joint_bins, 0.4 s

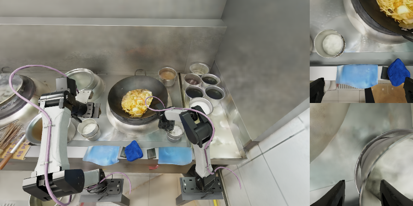R joints 29 118 71 -36 14 42, 359 -110 66, 23 -15 -96, -26 -96 9, 39. L joints 12 74 90 -79 7 12, 276 299 366, 46 -2 -89, -3 -100 1, 90. Camera -128 -9 917, 64 -2 -77, -2 -100 1

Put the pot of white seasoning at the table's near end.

129 128 128 129 129 128 0 128 128 128 128 128 128 255
